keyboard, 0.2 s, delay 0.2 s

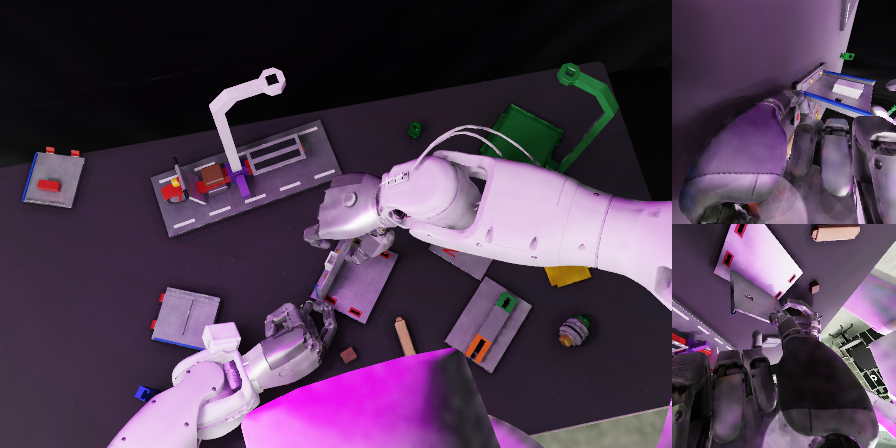R 3 940 253, -10 99 -11, 87 3 -49, 27, tips -49 -76 200, -46 -110 198, -28 -77 98, -6 -78 91, 12 -85 82. L -32 1038 187, 25 46 85, 83 -55 5, 0, tips -39 93 188, -41 98 188, -26 79 99, -6 81 93, 13 87 83. Camera 1059, 0 96 30, 100 0 0

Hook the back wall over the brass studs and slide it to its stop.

R> z3 L> d2 r1 w4
